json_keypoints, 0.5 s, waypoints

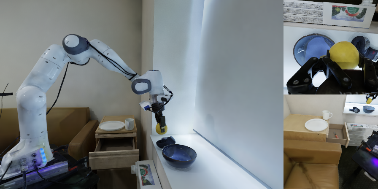R 502 -447 406, 11 -10 -99, 68 73 0, 61. Camera -190 -855 713, 77 62 -13, 63 -78 1
{"arm": {"points": [488.7, -434.8, 524.7, 474.3, -476.1, 405.9, 529.4, -417.0, 406.2]}}

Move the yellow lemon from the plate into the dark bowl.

{"arm": {"points": [481.9, -536.1, 494.5, 474.1, -561.9, 375.8, 507.2, -538.6, 375.5]}}
